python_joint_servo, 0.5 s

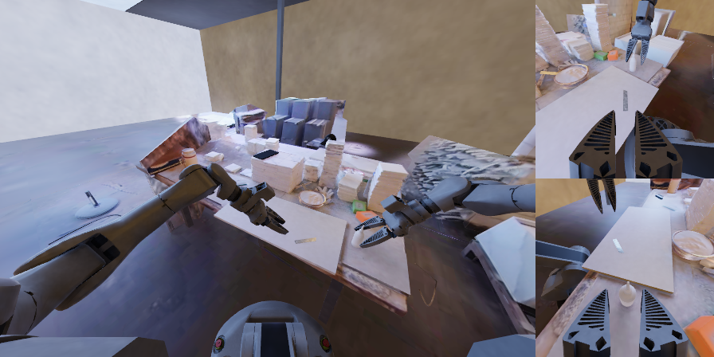R joints 23 -71 -135 -62 56 25 64, 348 -364 58, 13 62 -77, 98 -21 0, 75. L joints 35 41 40 -112 -15 52 -59, 350 -38 116, 10 -69 -72, -99 -15 0, 43. Base. Camera -117 25 610, 86 0 -51, 0 -100 0
right.servo_j([0.405, -1.234, -2.351, -1.081, 0.978, 0.429, 1.113])
right.gripper.move(0.075)
left.servo_j([0.610, 0.712, 0.702, -1.960, -0.266, 0.909, -1.027])
left.gripper.move(0.043)
base.move(0.000, 0.000, 0.000)

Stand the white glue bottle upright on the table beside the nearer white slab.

right.servo_j([0.491, -1.294, -2.351, -1.067, 0.967, 0.418, 1.229])
left.gripper.move(0.045)
